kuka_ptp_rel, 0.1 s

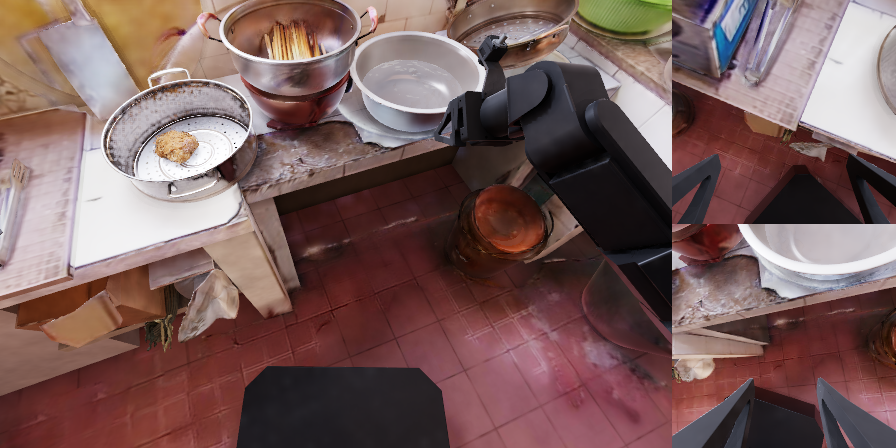R joints -34 31 36 -106 -48 -31 76, 597 -165 167, 48 30 -82, 23 -95 -21, 49. L joints -25 -54 19 128 35 61 -84, 363 499 189, 39 37 -85, 68 -73 -1, 99. Torso joints 60. Base. Camera 217 26 520, 50 0 -86, 1 -100 0

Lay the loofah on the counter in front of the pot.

R: GRIP(49.8)
SET_base({forward 4.8, left -2.0, turn_left -0.13})
